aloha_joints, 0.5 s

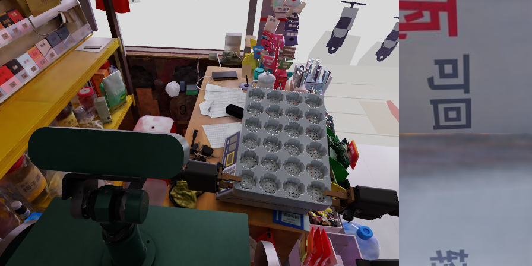R joints 109 -39 84 90 140 -81 -5, 337 -414 166, 10 100 0, -25 3 97, 52. L joints 56 133 -75 -81 -51 78 -16, 362 -164 167, -9 -100 0, -25 2 97, 52. Base. Camera -81 -110 772, 73 9 -68, 11 -99 -2
[0.978, 2.313, -1.318, -1.412, -0.891, 1.360, -0.278, 0.72, 1.906, -0.685, 1.473, 1.573, 2.442, -1.411, -0.092, 0.72, 0.000, 0.000, 0.000]

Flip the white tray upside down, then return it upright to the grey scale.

[1.020, 2.312, -1.307, -1.414, -0.887, 1.356, -0.410, 0.15, 1.858, -0.675, 1.464, 1.567, 2.460, -1.408, 0.012, 0.15, 0.000, 0.000, 0.000]
